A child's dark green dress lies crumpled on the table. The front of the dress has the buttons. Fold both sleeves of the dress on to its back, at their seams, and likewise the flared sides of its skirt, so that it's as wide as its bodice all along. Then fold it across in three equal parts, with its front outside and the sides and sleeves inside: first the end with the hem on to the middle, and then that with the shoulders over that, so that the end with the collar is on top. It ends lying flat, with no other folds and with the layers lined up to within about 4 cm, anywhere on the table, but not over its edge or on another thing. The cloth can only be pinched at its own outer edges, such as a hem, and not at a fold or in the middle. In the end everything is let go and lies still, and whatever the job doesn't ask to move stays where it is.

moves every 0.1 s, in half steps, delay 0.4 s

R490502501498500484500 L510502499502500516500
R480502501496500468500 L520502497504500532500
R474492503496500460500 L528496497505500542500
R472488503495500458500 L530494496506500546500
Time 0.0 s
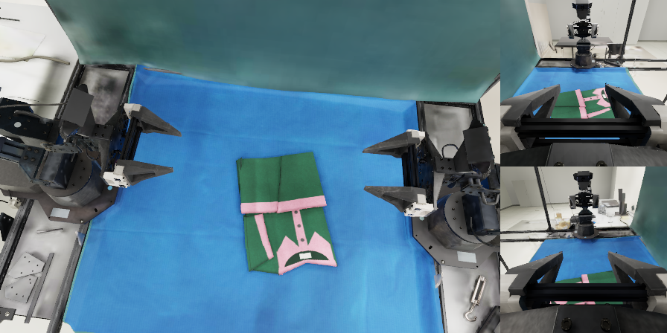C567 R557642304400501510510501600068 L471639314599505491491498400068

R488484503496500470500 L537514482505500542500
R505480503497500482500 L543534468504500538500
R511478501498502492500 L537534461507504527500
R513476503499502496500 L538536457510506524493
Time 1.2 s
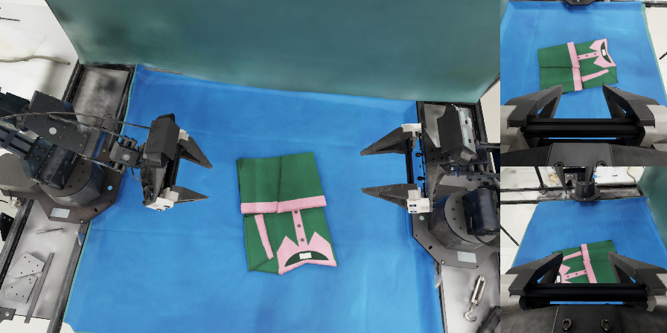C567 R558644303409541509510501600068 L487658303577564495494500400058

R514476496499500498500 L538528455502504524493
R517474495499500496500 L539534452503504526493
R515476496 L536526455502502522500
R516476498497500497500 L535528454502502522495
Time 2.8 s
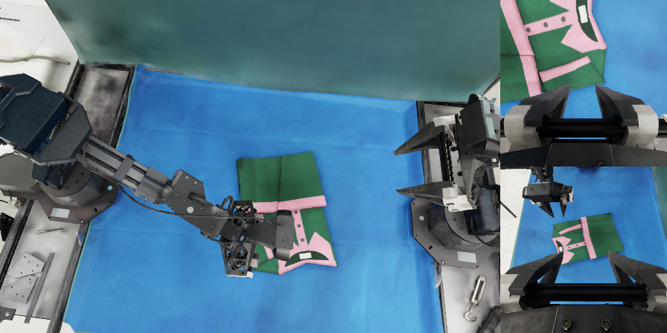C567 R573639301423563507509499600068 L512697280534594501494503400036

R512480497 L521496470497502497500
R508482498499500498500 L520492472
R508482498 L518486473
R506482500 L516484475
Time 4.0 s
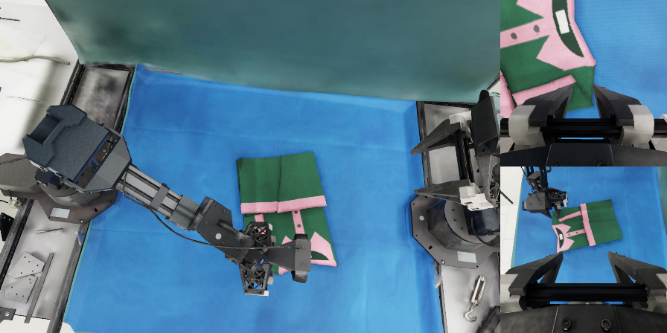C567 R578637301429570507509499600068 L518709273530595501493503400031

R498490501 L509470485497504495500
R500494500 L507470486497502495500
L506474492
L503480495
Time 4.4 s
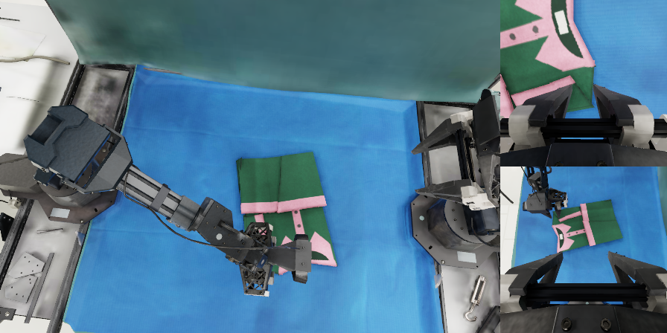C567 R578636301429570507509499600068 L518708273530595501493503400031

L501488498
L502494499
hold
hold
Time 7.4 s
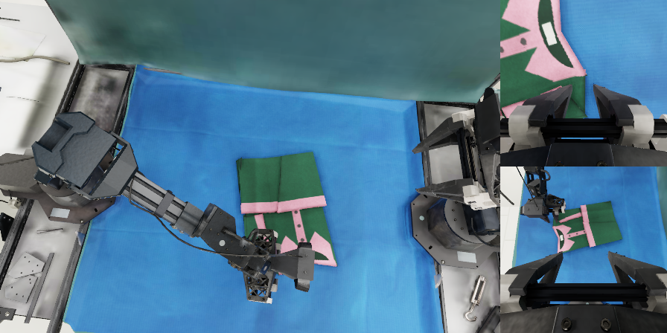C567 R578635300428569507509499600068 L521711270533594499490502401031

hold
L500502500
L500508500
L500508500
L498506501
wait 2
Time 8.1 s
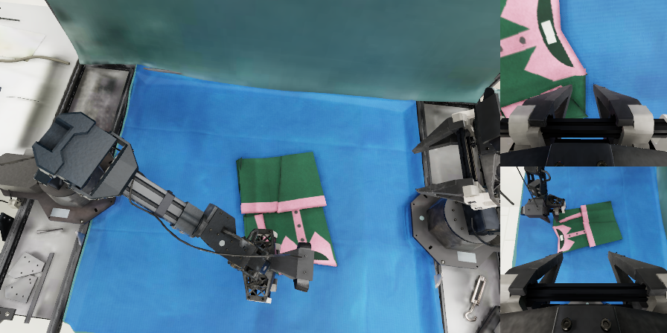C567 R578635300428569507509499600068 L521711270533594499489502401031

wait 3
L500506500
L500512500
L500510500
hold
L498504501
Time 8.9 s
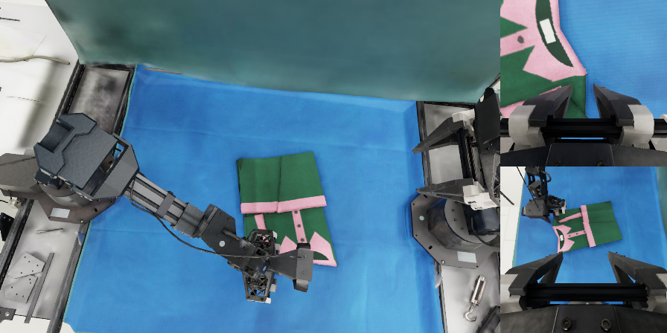C567 R578635300428569507509499600068 L521712270533594499489502401031

hold
L498504501
hold
hold
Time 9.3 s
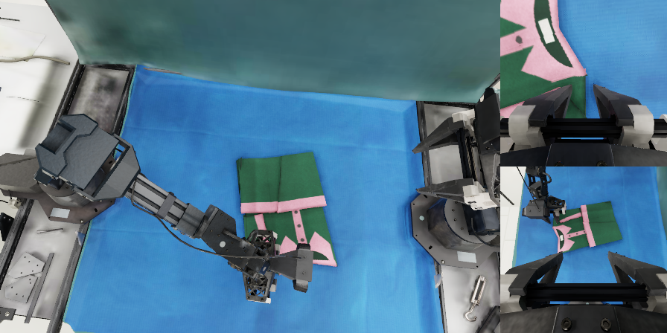C567 R578635300428569507509499600068 L521713270533594499489503401031

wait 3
L500506500
L500510500
L500510500501500502469
L500512500501498502469
L497512497499500502481
L496510501501498504490
L494512502501498504490
L496510501501500504490
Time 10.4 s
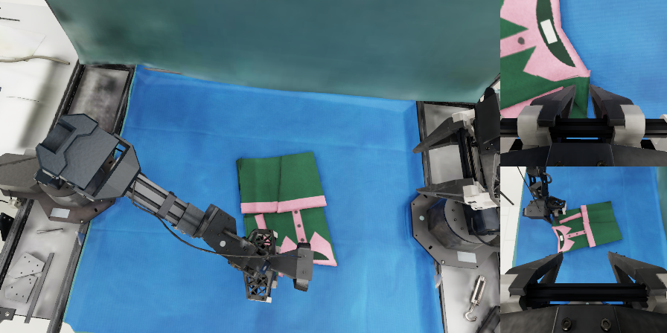C567 R578635300428569507509499600068 L521713269535594498489502401011

L496510501
L496510501
L496510501
L496510501
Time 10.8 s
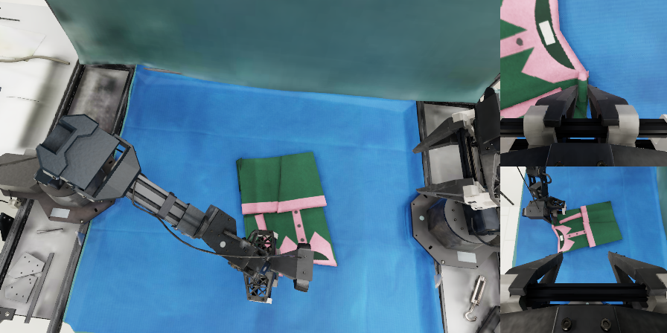C567 R578635300428569507509499600068 L521713269534594498489502401011

L496510501
L496510501
L496510501
L496510501
L496510501
L496510501
L496510501
L496510501
L496510501
R499494496499500502500 L491482504501492496490
R498490494500498506500 L484452508499486490490
R497488490500496506500 L480424511500484484490
R496492491 L493428504500492484490
R496492491499498504500 L495420505499492482490
R497490488500498506500 L494412508499488480490
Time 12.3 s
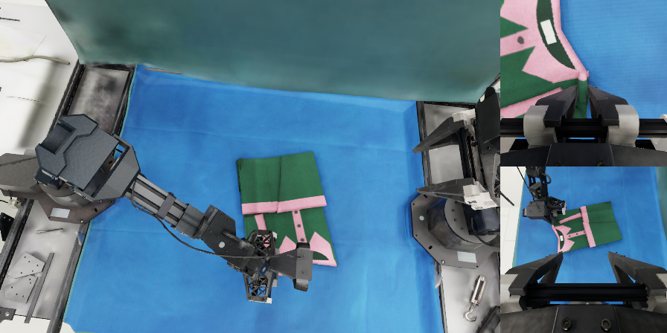C567 R578635300427569507509499600068 L519713270535594501494503400011

R496488486500496508500 L490398509498486476490
R497492490502496506500 L495420505499492482490
R498492492501496504500 L491422506498494486490
R498490492500498506500 L488418509495494487490
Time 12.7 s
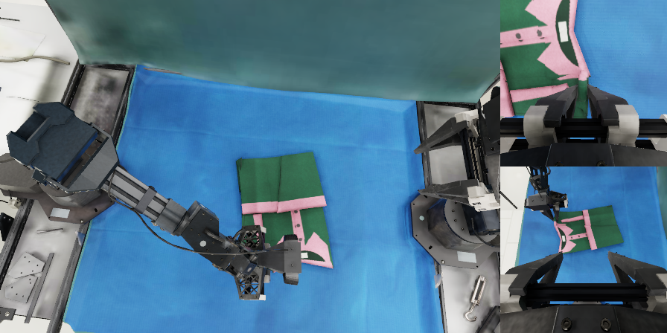C567 R578633299425566506508500600068 L517702272543590504502503400011

R497488488500496506500 L485402512492492486490
R497492490 L489426507495494489490
R496492493501498504500 L486428508490500494490
R496490493500498506500 L482422511485506498490
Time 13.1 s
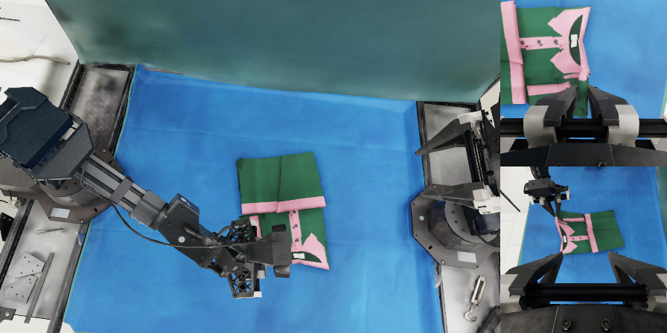C567 R577631298423564505506500600068 L514691273550587505508501400011

R497488488500496508500 L479404516479508497490
R498492492500498506500 L488428518483502498490
R497494490499496504500 L488432518484500500490
R497492490502496506500 L483426515482504501490
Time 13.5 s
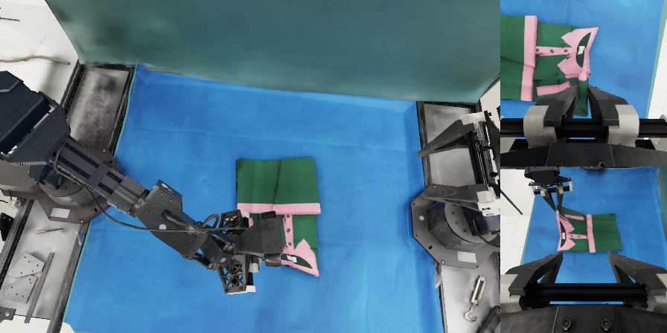C567 R577630296421561503504500600068 L510679273552585500507496400011

R497490490502496506500 L480410518478506502490
R497494490 L488430516483502498490
R496492493499498504500 L488428516484502500490
R496490493500498506500 L485418512482504501490
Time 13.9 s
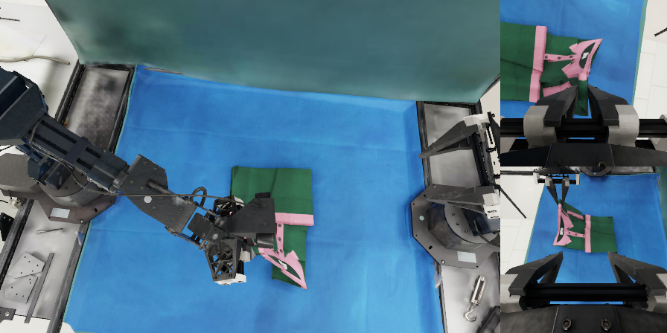C567 R577628295419558502503500600068 L507669275551586490504486401011

R495488489500496508500 L481404515478506502490
R498492492 L491422513483502498490
R498494492 L489422513481502499490
R498492492501498504500 L485416512479504499490
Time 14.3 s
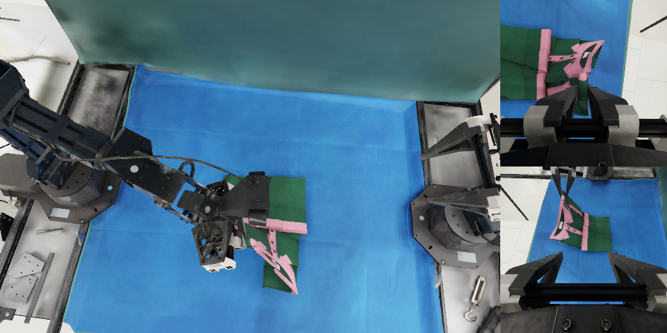C567 R576627293417556501501500600068 L502660277547586480502477403011

R497490488502496506500 L479400516477506500490
R498494492 L490422515483502498490
R496494493502498506500 L487424512484504500490
R497492495500498506500 L482416511482506501490
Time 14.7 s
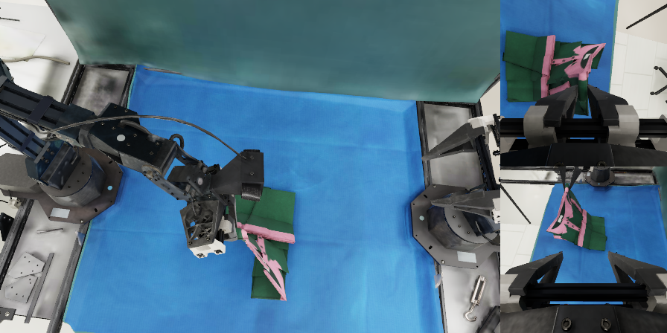C567 R576625292415553500500501600068 L499649279544585470500467406011

R497490488502496508500 L479402516477506500490
R497496495 L488424516483502498490
R497494490503496503500 L485424514484502500490
R497494495501498504500 L479416514482504503490
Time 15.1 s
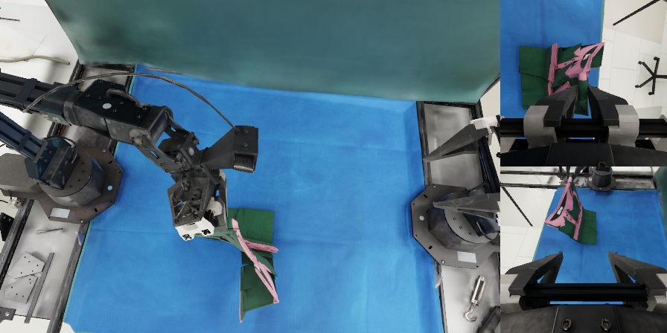C567 R576623290414550498498500600068 L495639281540583461499457410011

R496494493502498506500 L474404517478506504490
R496494493 L483426513485504500490
R497494490503498503500 L481428513484504500490
R498494492503498503500 L476420512482504503490
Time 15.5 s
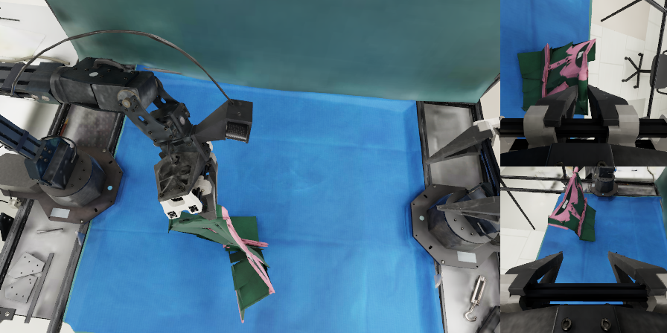C567 R575622289412548497497500600068 L491628283536580452500448414011

R497492490502496506500 L470406518478504504490
R497496495 L481428513484502502490
R497494495501498504500 L478430512484502502490
R496494491502498506500 L474422513480504503490
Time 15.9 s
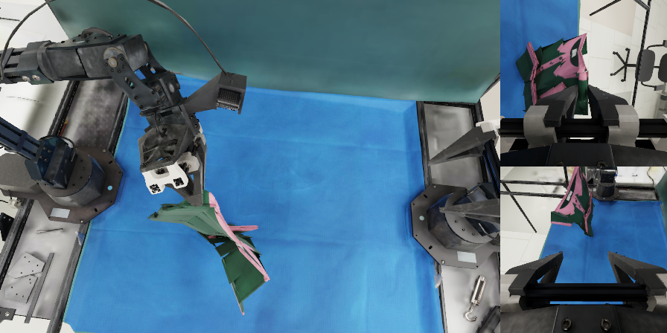C567 R575621288411545496496500600068 L487619285532577445501442419011

R495490489502498508500 L469412516479506506490
R498496492503498503500 L483436515484504502490
R497496495503498503500 L481436513483502505490
R495494495503498505500 L474428513479502508490
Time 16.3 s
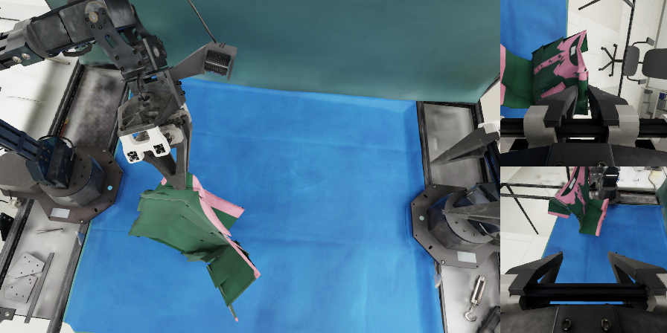C567 R575619287409542495494500600068 L482607287528572436503433426011

R496492493502498506500 L470416518476502510490
R496496493 L479440514483502505490
R496494493503498503500 L479440514483502505490
R496494493503498505500 L473430513479504508490
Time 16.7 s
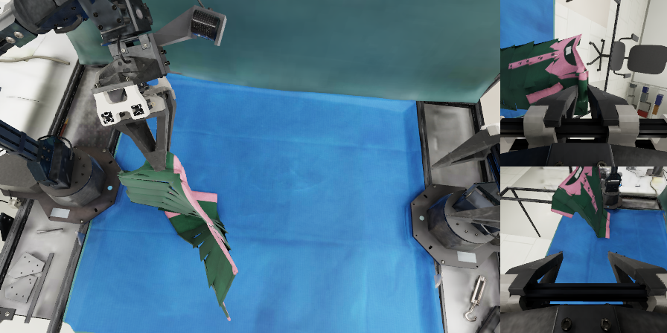C567 R575618285408539493492500600068 L477596289524566429507426433011

R495492489502498506500 L470422518477502508490
R496496491 L477440514483502505490
R497498495503500503500 L481450513486504502490
R495498495 L484454510486504502490
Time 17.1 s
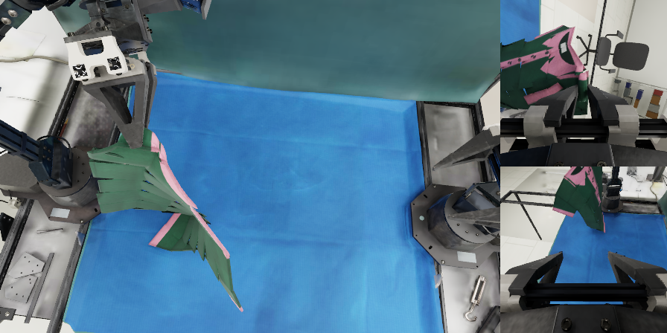C567 R575616284407536492491500600068 L473586291520559422512419442011

R496498493505498503500 L484456510486502504490
R497500495 L486462510488502503490
R497500495 L490470509490504501490
R495502497 L492474508494504500490
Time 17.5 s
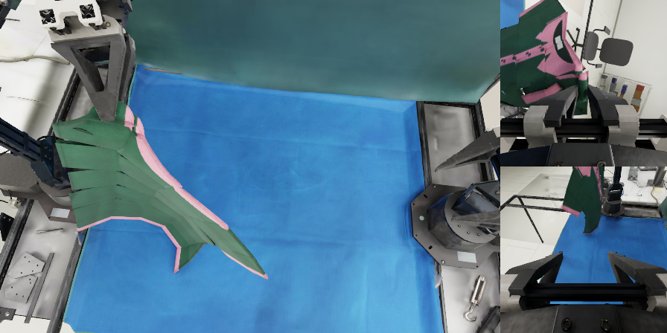C567 R574615283406534490490500599068 L469577293518552417517415450011

R495500497502500501500 L494478508494502500490
R495500497 L493478506494502500490
R495500497 L491478506493502498490
R495500497 L494478508494502500490
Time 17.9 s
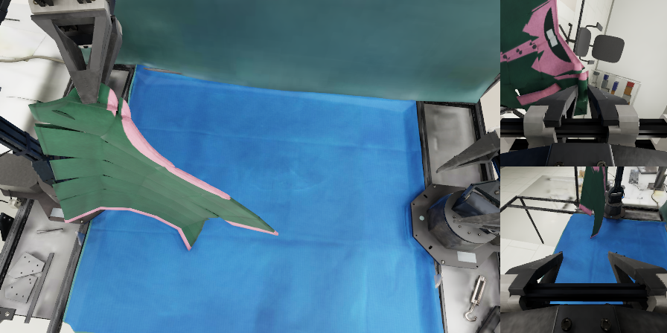C567 R574614282406533490489499599068 L467572294516548414519413455011

R495502497 L496484507
R495502497 L500492506
R497504497 L499494504
R498504499 L501496504
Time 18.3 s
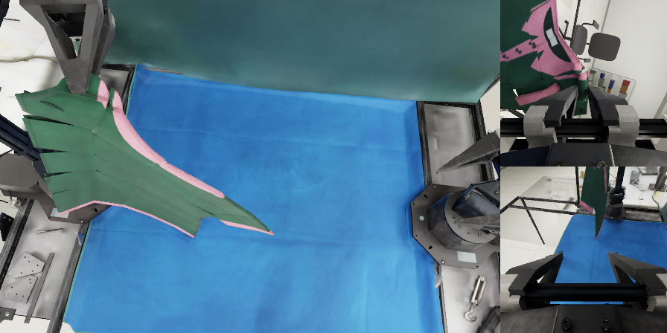C567 R574614282406532489488499599068 L466569295515546412521412458011

R498504499 L501496504
L501496504
L499496502
hold
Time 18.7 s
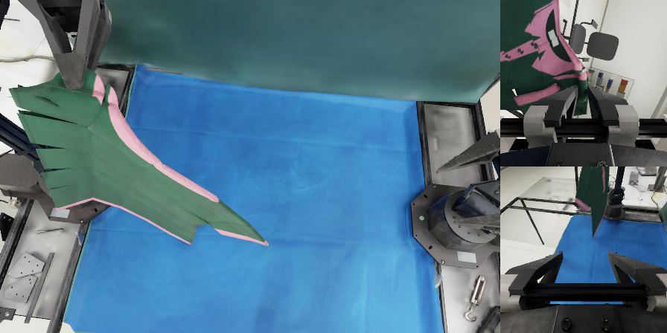C567 R574614282406532490489499599068 L465569295515545412521412458011

hold
hold
hold
hold
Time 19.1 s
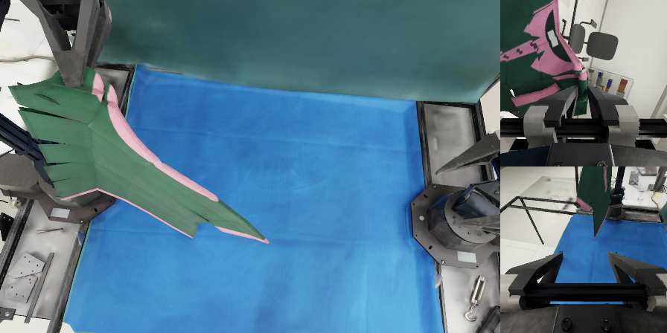C567 R574614282406532490489498599068 L465568295515545412520411459011

hold
hold
hold
hold
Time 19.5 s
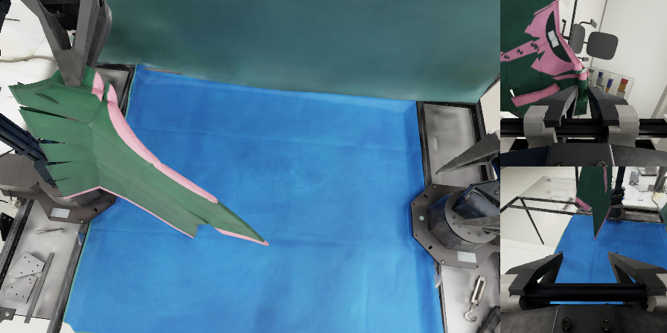C567 R574614282406532490488498599068 L465568295515545412520411459011

hold
hold
hold
hold
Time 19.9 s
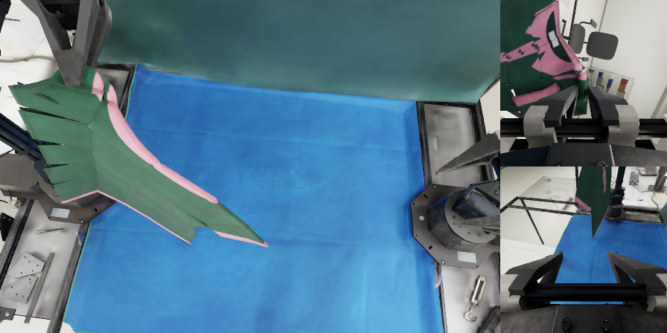C567 R574614282406532490488498599068 L465568295515545412520411459011

hold
hold
hold
hold
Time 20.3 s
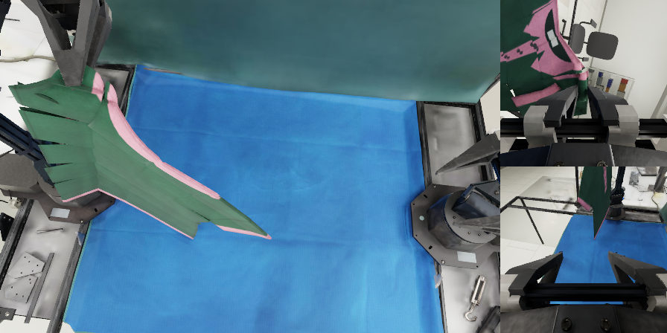C567 R574614282406532490488498599068 L465568295515545412520411459011

hold
hold
hold
hold
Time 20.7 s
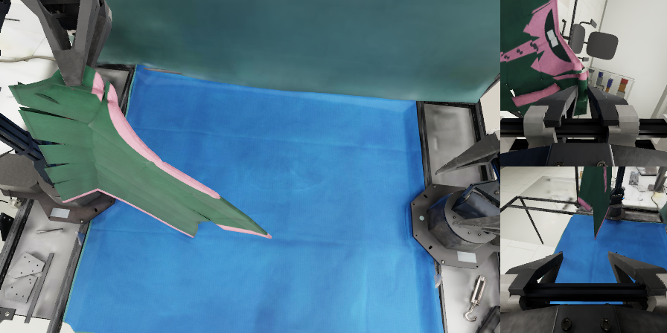C567 R574614282406532490489498599068 L465568295515545412520411459011

hold
hold
hold
hold
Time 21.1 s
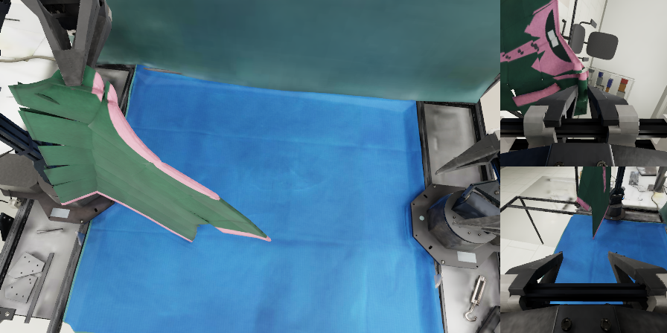C567 R574614282406532490489498599068 L465568295515545412520411459011

hold
hold
hold
hold
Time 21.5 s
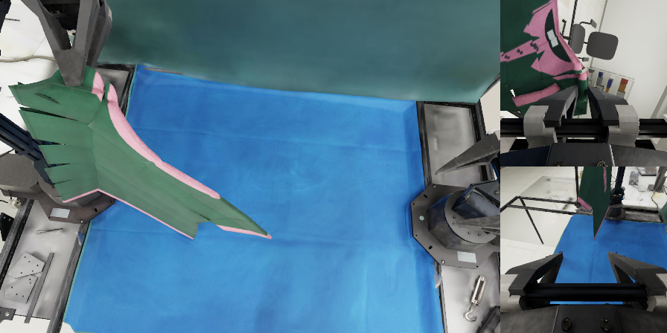C567 R574614282406532490489498599068 L465568295515545412520411459011

hold
hold
hold
hold
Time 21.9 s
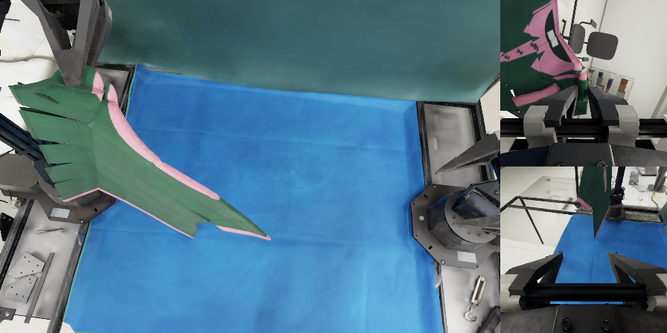C567 R574614282406532490489498599068 L465568295515545412520411459011

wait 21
R471492493500508500500
R443484488499516498500
R424478485497522497500
R447478489496516499500
R447476487496514499500
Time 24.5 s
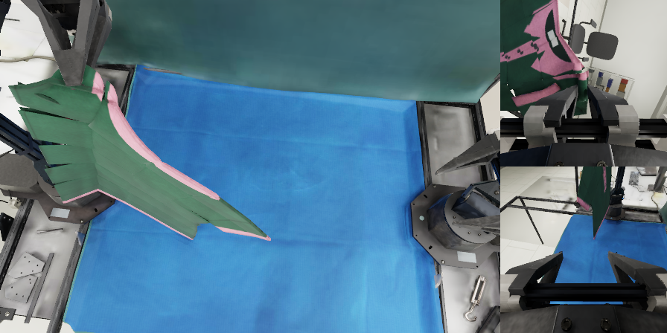C567 R573614281406533491489497599068 L465568295515545412520411459010

R438470485496516501500
R426468486496522499500
R448472491496516501500
R450470492496516501500
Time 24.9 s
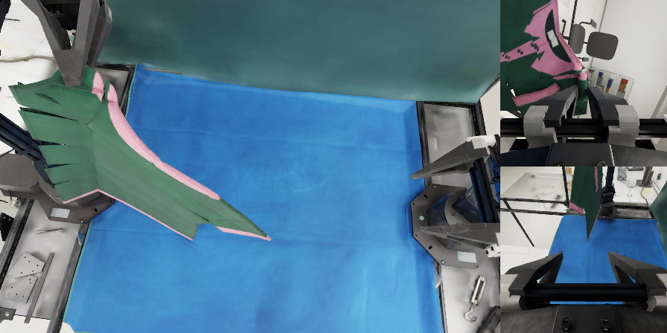C567 R562613278407536501500497600068 L465568295515545412520411458010

R442466490496520501500
R427464490496524501500
R451468494496516501500
R453466496496516501500
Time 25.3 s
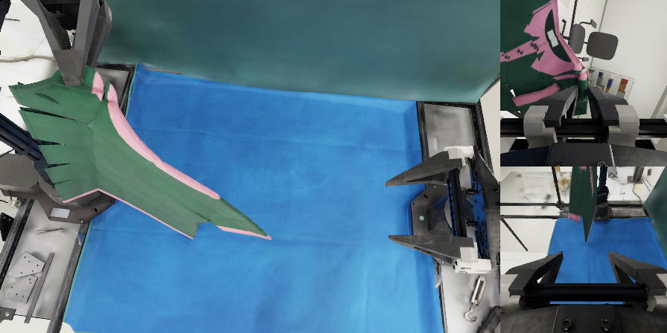C567 R550611275408538511511497599068 L465568295515545412520411458010

R445462494494520502500
R431462491494524502500
R453466496495516503500
R454464498497516503500
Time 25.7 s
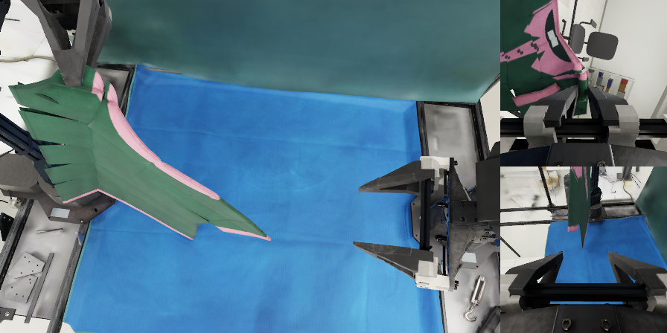C567 R539609273411541521521496598068 L465568295515545412520411458010

R447456495495520503500
R438458493494522502500
R458462499495518503500
R467462500497514505500
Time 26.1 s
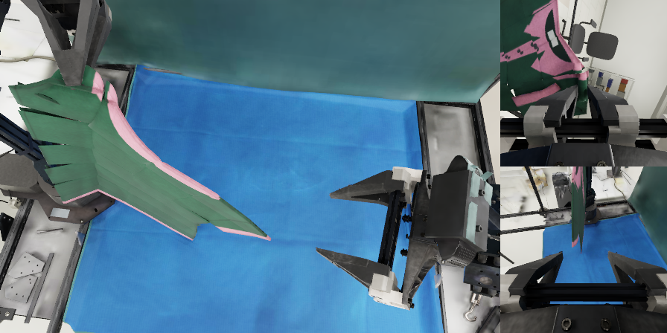C567 R527607270415543530532496595068 L465568295515545412520411458010

R473460501497512505500
R474460503497512505500
R480460503497510505500
R487460505495508505500
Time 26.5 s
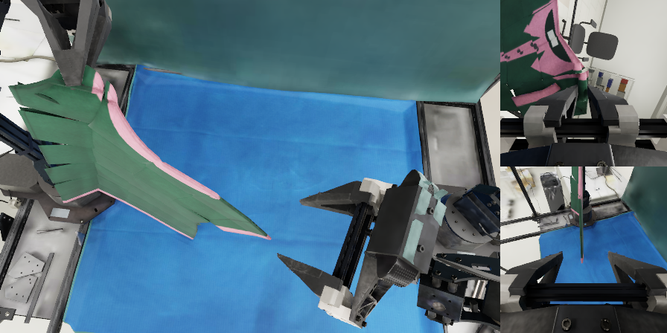C567 R517605267420545539542496591068 L465568295515545412520411458010

R494462508495508505500
R498464507495506505500
R500464508497506505500
R500462508497506505500
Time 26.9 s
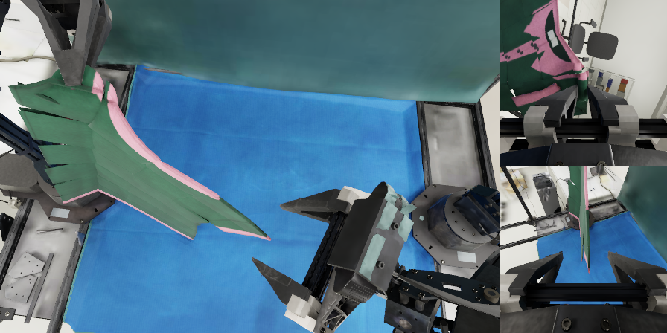C567 R510604265422545544547495588068 L465568295515545412520411458010

R500462508495506505500
R505462511496504507500
R511464510496502507500
R515464510496500507500
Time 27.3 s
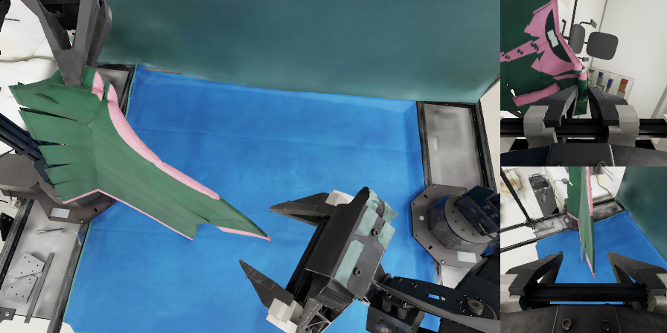C567 R507604264424546546550494587068 L465568295515545412520411458010

R515464510498500507500
R515464510498500507500
R515466510496500507500
R515470510498500507500
